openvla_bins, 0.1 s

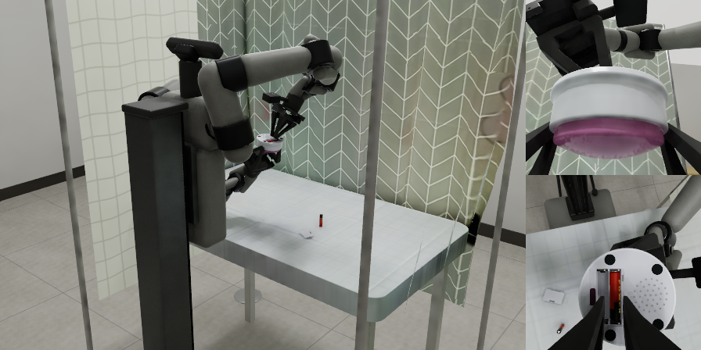R 39 -128 1845, -50 86 9, -57 -40 72, 15. L 24 -89 1865, 47 -56 -68, -70 23 -67, 79. Camera 824, 0 -94 -34

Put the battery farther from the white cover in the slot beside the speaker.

128 130 129 127 129 128 14 128 128 128 128 128 128 190
